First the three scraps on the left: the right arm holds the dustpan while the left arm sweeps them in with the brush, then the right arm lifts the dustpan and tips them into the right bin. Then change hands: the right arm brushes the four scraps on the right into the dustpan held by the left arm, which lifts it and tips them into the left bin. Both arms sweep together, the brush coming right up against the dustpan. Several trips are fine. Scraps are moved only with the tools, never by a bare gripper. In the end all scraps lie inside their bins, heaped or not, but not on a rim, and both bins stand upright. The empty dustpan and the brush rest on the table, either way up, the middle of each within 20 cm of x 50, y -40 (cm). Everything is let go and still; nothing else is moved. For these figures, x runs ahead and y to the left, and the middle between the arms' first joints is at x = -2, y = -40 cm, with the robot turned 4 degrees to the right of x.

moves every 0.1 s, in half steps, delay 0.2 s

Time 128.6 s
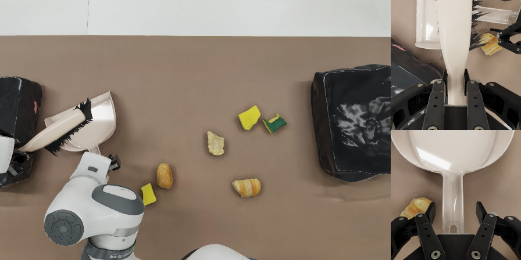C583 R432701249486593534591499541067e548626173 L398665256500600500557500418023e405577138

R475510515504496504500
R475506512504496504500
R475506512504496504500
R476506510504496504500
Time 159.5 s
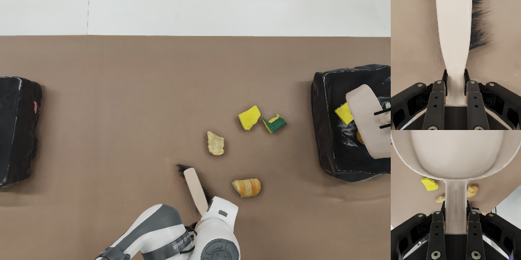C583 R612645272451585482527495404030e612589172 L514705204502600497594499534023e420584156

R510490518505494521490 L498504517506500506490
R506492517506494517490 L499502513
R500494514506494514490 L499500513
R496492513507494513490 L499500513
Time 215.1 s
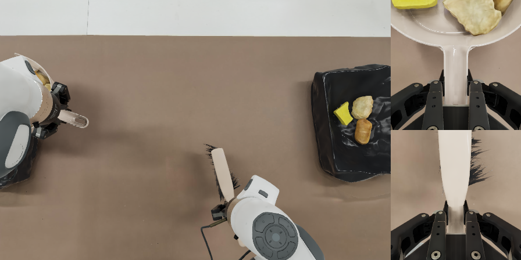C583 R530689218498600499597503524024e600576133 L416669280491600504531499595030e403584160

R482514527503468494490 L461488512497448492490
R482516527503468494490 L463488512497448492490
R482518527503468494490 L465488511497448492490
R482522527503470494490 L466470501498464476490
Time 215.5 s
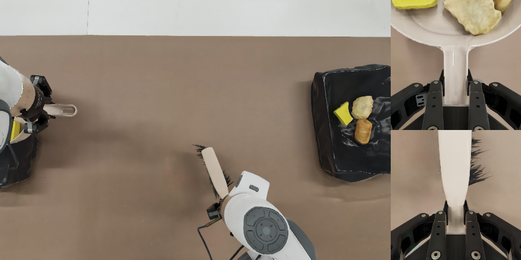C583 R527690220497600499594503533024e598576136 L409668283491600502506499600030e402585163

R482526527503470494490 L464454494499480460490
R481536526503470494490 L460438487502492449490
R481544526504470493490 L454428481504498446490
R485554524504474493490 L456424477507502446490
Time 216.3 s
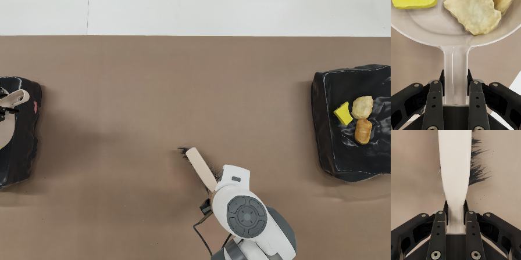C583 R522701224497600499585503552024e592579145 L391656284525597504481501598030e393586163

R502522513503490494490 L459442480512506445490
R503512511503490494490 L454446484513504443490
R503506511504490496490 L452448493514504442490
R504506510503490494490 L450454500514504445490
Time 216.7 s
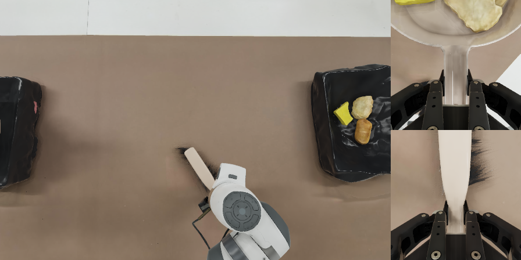C583 R522706224498600498585503553024e590580148 L382649279548587508481502598030e388586161

R504506510503490494490 L455458504514506450490
R504506510503490494490 L463460506513506457490
R504506510503490494490 L483464509513506469490
R503506508503492494490 L490464510512506473490
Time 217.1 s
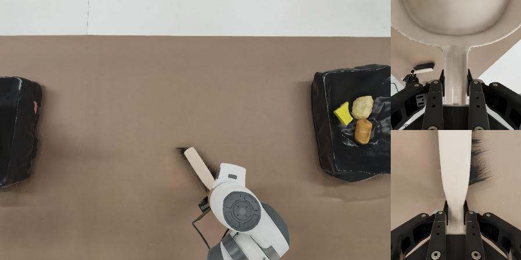C583 R522706224497600499585503553024e590580148 L373645277565575511481503598030e381589163

R500506506501494496490 L495464509512504476490
R499506504 L494464506512504476490
R499504501 L490466504512504476490
L490468504511504477490
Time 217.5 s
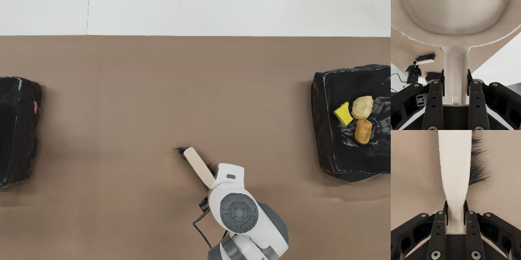C583 R522706225500600500583500556024e590580148 L369643277574567511482503598030e375592165

L490468504512504479490
L492468506512504479490
L494468506511504480490
L500470506511504483490
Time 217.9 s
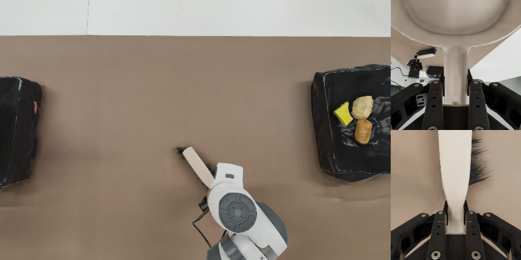C583 R522706225500600500582500557024e589580149 L366641276578561512482504598030e372594166

L504472507511502486490
L507474507511502488490
L510474507511502488490
L510474507510502490490
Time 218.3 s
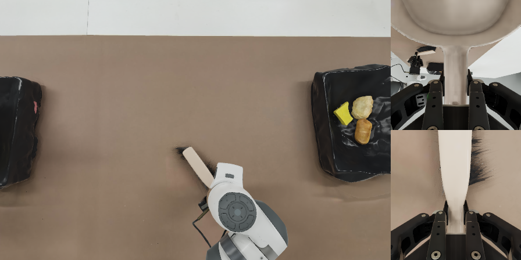C583 R522706225500600500582500557024e589580149 L364641276580559512482504598030e370596167

L510474507510502490490
L507480504508502491490
L504488501507502496490
L501494501
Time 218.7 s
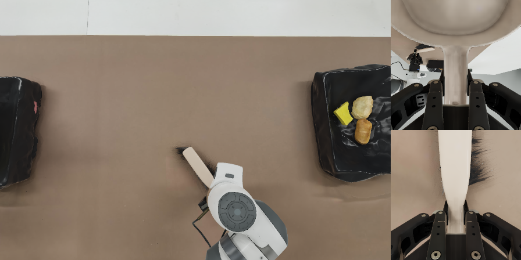C583 R522706225500600500582500557024e589580149 L365639277582556513483502598030e370596167

hold
hold
hold
hold
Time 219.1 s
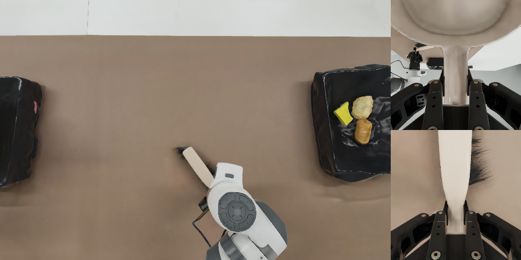C583 R522706225500600500582500557024e589580149 L365638277583554514483500599030e370596167

hold
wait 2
R503502500500502500540 L510482501499500504490
R503502500500502500540 L520462502497500509490
R503502500500502500540 L528444502497500511490
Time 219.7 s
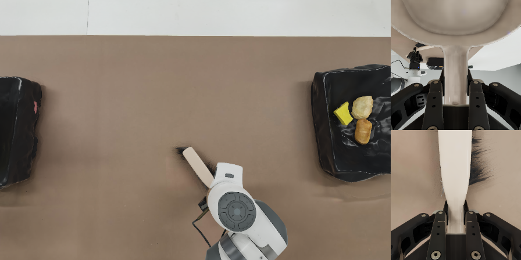C583 R522706225500600500582500557024e589580149 L365637277583554514483500599030e370596167

R500500500500502500534 L533434501495498514490
R499446501501500501522 L527404495495498514490
R499394501501500501509 L520378491493500513490
R501368499 L529396484495506514490
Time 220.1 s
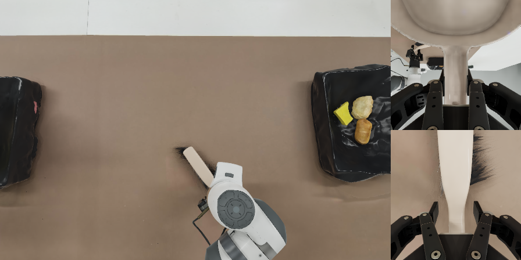C583 R522708225501600499582500557063e589580149 L369630279581556514485498599030e371595168

R505358491 L542426482495512517490
R508366486 L555460486493518519490
R508402483 L545488491493516516490
R507410481 L549516492495516517490
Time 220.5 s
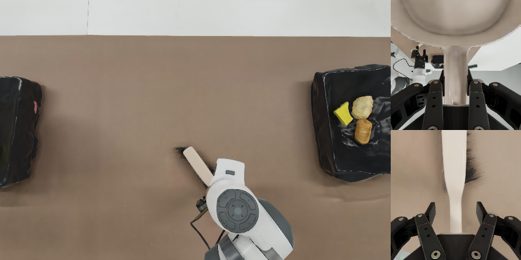C583 R521693228501600500582499557068e592579145 L375613276579560510490498599030e373595168

R504412482 L551540490495518520490
R504402482 L559556485496522521490
R502414483 L549552483496520518490
R502454480 L553556479498522517490
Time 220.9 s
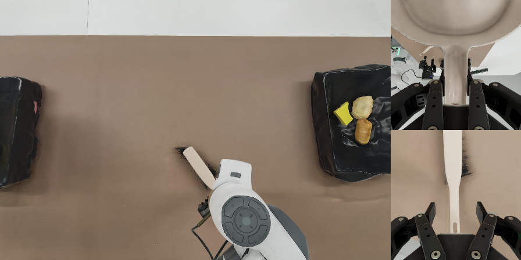C583 R522680228502600501583498556068e595577141 L385613275576565501500498600030e376595170

R502496480 L556558473500522520490
R504528479 L563564469500524523490
R504530479 L552552472502518521490
R500522483497500506500 L556554470503518523490
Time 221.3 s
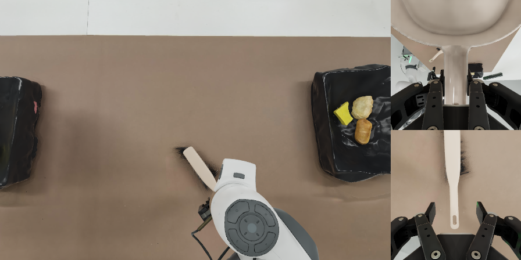C583 R522673228502600501583498556068e596577139 L394620274572569491513499599030e380595172

R495512487499500507500 L556556468505520524490
R494504489502500507500 L563564466506524525490
R494502489502500507500 L549554469505518521490
R495500487500500506500 L550556468506520522490
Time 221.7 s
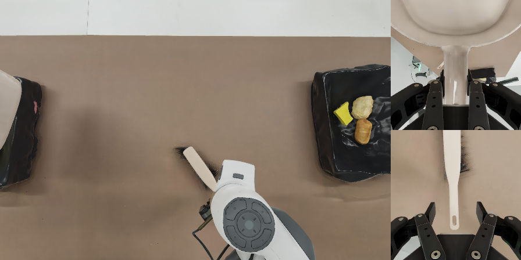C583 R523677227503600500583498556068e596577140 L404626272566574484524499597030e385593171

R498500487500500506500 L550560468508524524490
R500496489 L557566466510528527490
R503494491 L563570466510530527490
R507492493 L566572466512532528490
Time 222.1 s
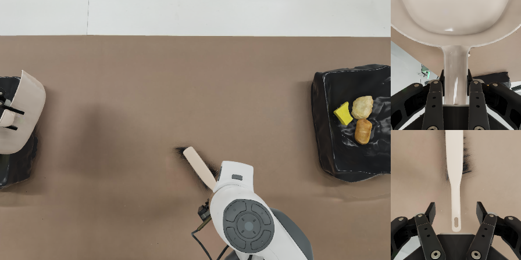C583 R522678226502600500583498556068e595577140 L412632271560577479534499594030e389591170

R507492496 L559568465512530528490
R504496498 L554568466515532528490
L553570465516534527490
L543562467516532527490
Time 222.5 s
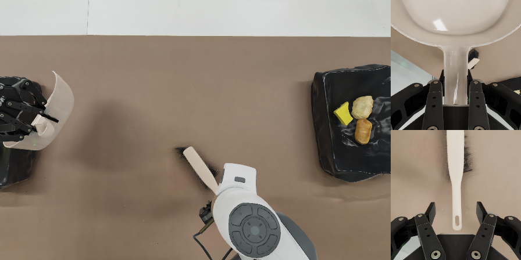C583 R522677225500600500583500556068e597577138 L426642268548583473551499586030e395589169

R497502503 L543564467518532525490
R497502503 L545566468519536526490
R497502503 L533558471519532524490
R497502503 L536560471520534525490
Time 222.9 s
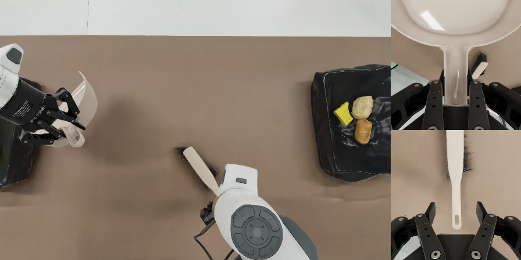C583 R523676225500600501583500556068e597576137 L436650266537588471564499577030e400588168

R497502503 L536564471523538525490
R497502503 L525552474520532522490
R497502503 L529556472523534522490
R497502503 L531560474526538522490
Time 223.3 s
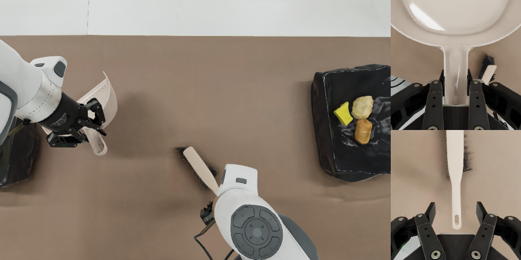C583 R523676225500600501583500556068e597576137 L445659264526592472576498565030e404587166

R497502503 L518548478523532519490
R497502503 L525552474525536521490
R497502503 L526556475527540521490
R497502503 L515542478524534518490
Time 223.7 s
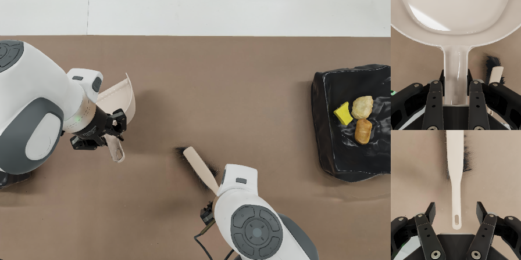C583 R523676225500600501583500556068e597576137 L453667262517596476585497552030e407586164

L522548477526536516490
L525554477529538516490
L515544481526534516490
L519554477526534516490
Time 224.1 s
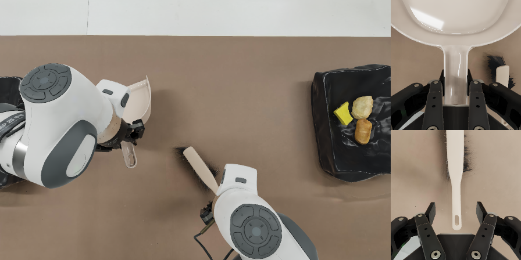C583 R522677225500600500583500556068e597576137 L459674261511598482592497539030e409585163

L518560478527534515490
L518564481526534514490
L511568480523530511490
L502564483519524509490
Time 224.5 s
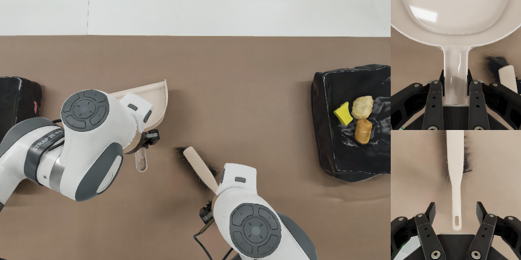C583 R522677226500600501583500556068e597577138 L466684260506599491597497523030e411585162

L495558487516518510490
L494550492514516508490
L497544494513514507490
L500538497513512507490
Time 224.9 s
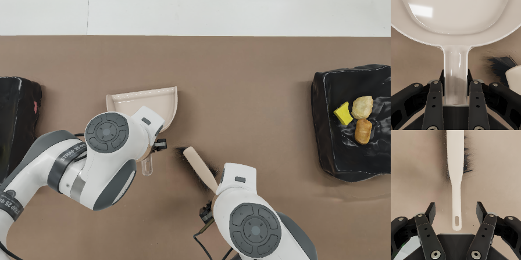C583 R522677226500600501583500556068e597577138 L468693257503600496599497514030e412585162

L500532500510512507490
L500528500510510507490
L499526501509508505490
L499526501509508505490
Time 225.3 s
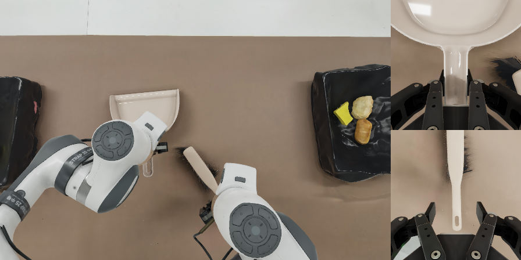C583 R522677226500600501583500556068e597577138 L469698257502600498599498511030e412585162

L496524502509506505490
L496524502509506505490
L496518502509506505490
L497516500506504506490
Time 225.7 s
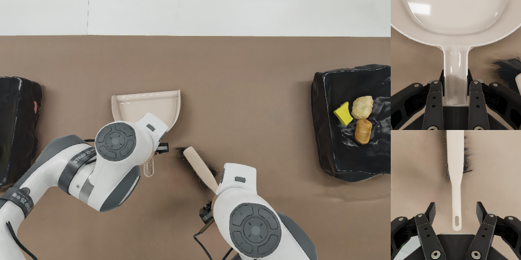C583 R522677226500600501583500556068e597577138 L469701257502600498599498510030e412586163

L496516499506504506490
L496514499506504506490
L497514500506504506490
L497514500506504506490
L499514499506504506490
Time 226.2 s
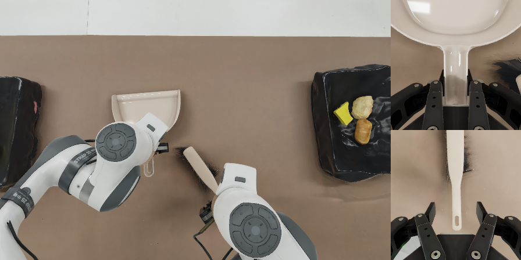C583 R522677225500600500583500556068e597577138 L469701257502600499599498510030e412586163

L500510497
L498506496
hold
hold
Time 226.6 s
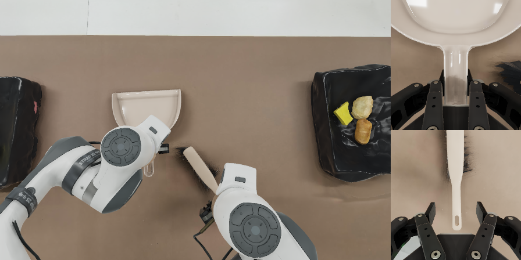C583 R522677225500600500583500556068e597577138 L469703257500600501600500508030e412586164

hold
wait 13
L499496499500500500537
L499496499500500500537
L499496499500500500537
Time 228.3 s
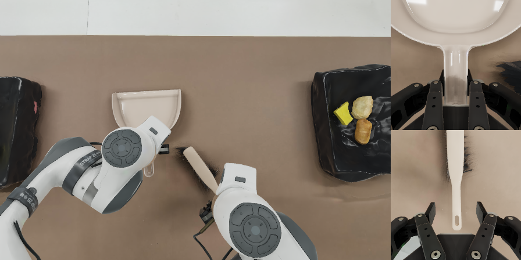C583 R522677225500600500583500556068e597577138 L469703257500600502600500508030e413586164

L500496500500500500530
L500494503501500499518
L500494503501500499507
L500494503
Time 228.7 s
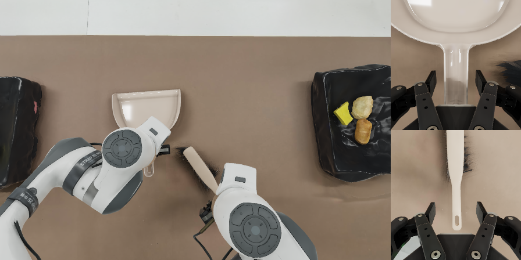C583 R522677225500600500583500556068e597577138 L468704257499600501600500508064e413586164

L500494503
L501496501
hold
hold
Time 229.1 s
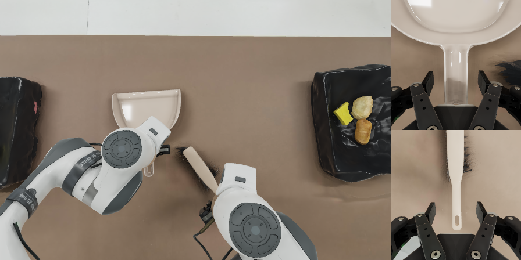C583 R522677225500600500583500556068e597577138 L468703257499600502600500508068e413586163

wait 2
L501466499
L501432499
L501398496
L501378496
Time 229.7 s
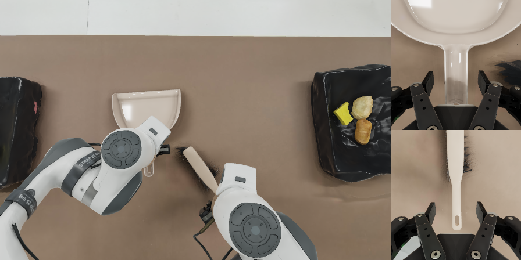C583 R522677225500600500583500556068e597577138 L468701257500600503600500507068e413585162

L503370494
L504372496
L506414497
L506452500
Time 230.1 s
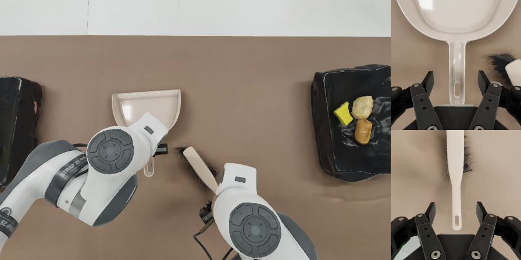C583 R522677225500600500583500556068e597577138 L468685257499600504600501507068e413582155

L506486500494498497500
L507500501493498496500
L507502501493498496500
L509502503493500496500
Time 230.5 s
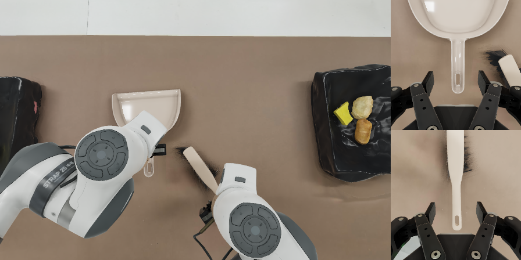C583 R522677225500600500583500556068e597577138 L468676256498600505600501508068e413581151

L509500503494500497500
L509502505
L510502507
L507504507
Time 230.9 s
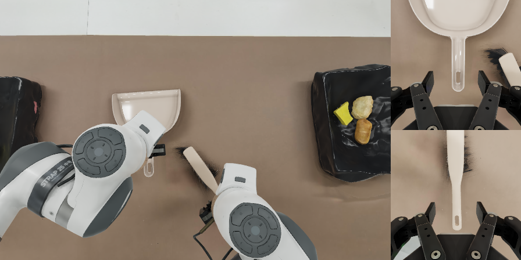C583 R522677225500600500583500556068e597577138 L467676256499600503600501508068e413581151

L506504506
L502502504
L500500500
hold
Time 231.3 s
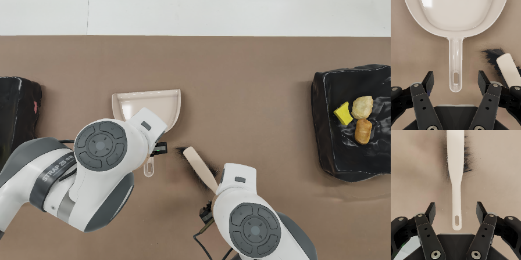C583 R522677225500600500583500556068e597577138 L469676257500600501600500508068e413581153

L497498497
L497498497
L497498497
L497498497
L497498497
L497498497
L497498497
L497498497
L497498497
L497498497
L496498499
L496498499
L496498499
L496498499
L497500497
L497500497
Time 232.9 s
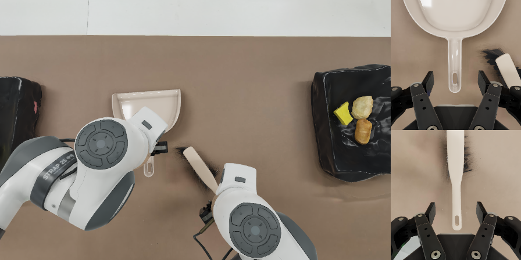C583 R522677225500600500583500556068e597577138 L469676257500600501600500508068e413582153

L497502497
L497504497
L497504497
hold
hold
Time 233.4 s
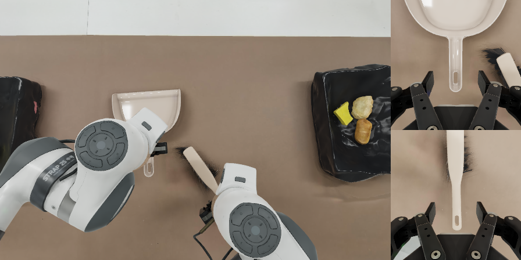C583 R522677225500600500583500556068e597577138 L469676256500600501600500508068e413581153

done
